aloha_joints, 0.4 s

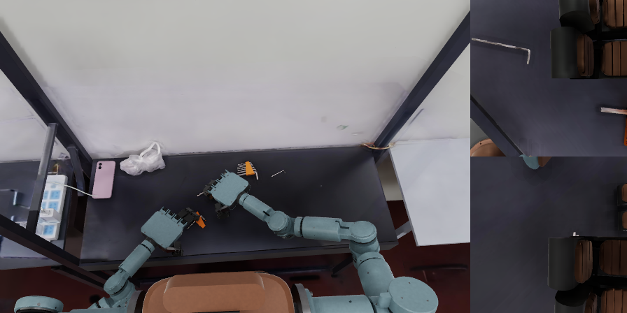R joints 146 -86 -14 68 -33 -27 -80, 416 -9 27, -23 -17 -96, -90 -33 27, 78, tips -75 -64 115, -95 -153 119, -72 -167 115, -14 -82 62, 6 -92 54. L joints -78 -67 -45 113 -141 18 -45, 301 140 31, -18 5 -98, 95 -25 -19, 117, tips -80 58 118, -105 188 105, -81 201 100, -12 82 61, 8 92 53. Camera -28 -20 1284, 45 -3 -89, -5 -100 1
[-1.360, -1.166, -0.777, 1.976, -2.460, 0.316, -0.788, 0.80, -0.080, 0.058, 0.118, -0.105, 0.188, 0.105, -0.081, 0.201, 0.100, -0.012, 0.082, 0.061, 0.008, 0.092, 0.053, 2.549, -1.493, -0.250, 1.180, -0.568, -0.475, -1.389, 0.54, -0.075, -0.064, 0.115, -0.095, -0.153, 0.119, -0.072, -0.167, 0.115, -0.014, -0.082, 0.062, 0.006, -0.092, 0.054]

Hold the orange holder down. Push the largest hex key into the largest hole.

[-1.360, -1.166, -0.777, 1.976, -2.461, 0.316, -0.788, 0.79, -0.079, 0.058, 0.118, -0.105, 0.188, 0.105, -0.082, 0.202, 0.100, -0.012, 0.082, 0.061, 0.008, 0.092, 0.053, 2.582, -1.482, -0.263, 1.231, -0.499, -0.499, -1.426, 0.53, -0.075, -0.064, 0.115, -0.095, -0.154, 0.119, -0.072, -0.167, 0.115, -0.014, -0.082, 0.062, 0.006, -0.092, 0.054]
